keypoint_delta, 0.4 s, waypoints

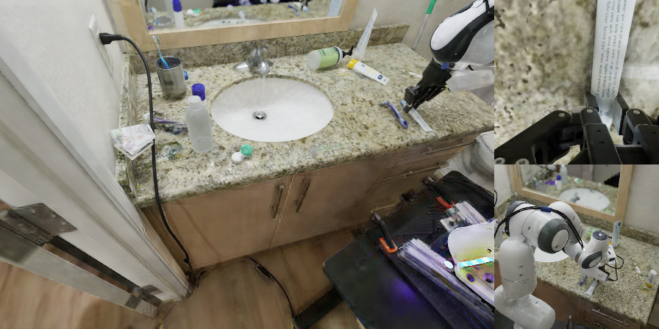R 555 495 631, -3 100 6, -96 -1 -28, 19. Camera 509, 2 79 61, 100 -3 0

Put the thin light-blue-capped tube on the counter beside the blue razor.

R501500515482500498518501509
